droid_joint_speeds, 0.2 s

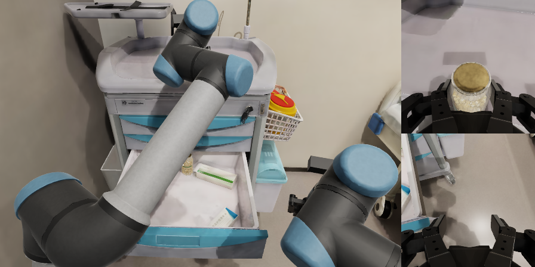R joints -224 -137 109 -84 -78 -27, 283 -267 771, 41 -11 -91, -26 -97 0, 60. L joints -218 -69 38 -97 -50 -38, 715 63 1000, 77 21 -60, 26 -97 0, 47. Camera -104 -12 1270, 83 3 -56, 3 -100 0

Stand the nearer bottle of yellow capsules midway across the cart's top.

[0.00, 0.00, 0.00, 0.00, 0.00, 0.00, 0.30, 0.00, 0.00, 0.02, -0.03, 0.00, 0.00, 0.92]
